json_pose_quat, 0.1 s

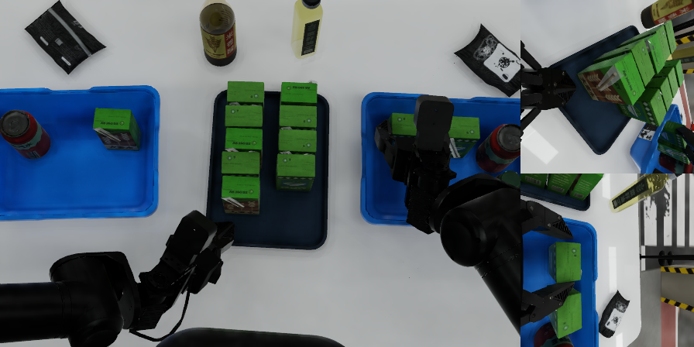R 547 -252 93, 71 -3 -70, -3 -100 1, 70. L 373 52 20, 58 -43 -69, -59 -81 1, 0. Camera 134 -10 1176, 28 1 -96, 3 -100 0
{"right": {"position": [0.547, -0.252, 0.093], "rotation": [0.010, 0.922, -0.014, 0.386], "gripper": 0.070}, "left": {"position": [0.373, 0.052, 0.020], "rotation": [0.126, 0.875, -0.283, 0.373], "gripper": 0.000}}

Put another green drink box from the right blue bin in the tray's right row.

{"right": {"position": [0.546, -0.251, 0.088], "rotation": [0.010, 0.923, -0.014, 0.384], "gripper": 0.071}, "left": {"position": [0.369, 0.056, 0.012], "rotation": [0.122, 0.878, -0.285, 0.366]}}
